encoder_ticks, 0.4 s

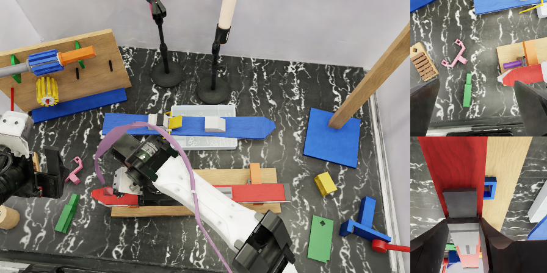R joints 57 130 127 -86 0 -40, 244 33 127, 0 0 -100, 99 12 0, 36. L joints 1 52 71 -60 4 4, 232 299 286, 76 -6 -65, -8 -100 -1, 91. Camera 57 -41 893, 41 3 -91, 10 -100 1
2694,3531,3492,1068,2048,1593,36,2062,2644,2858,1371,2090,2092,91

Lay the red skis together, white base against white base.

2694,3531,3492,1068,2048,1593,70,2062,2644,2858,1371,2090,2092,91
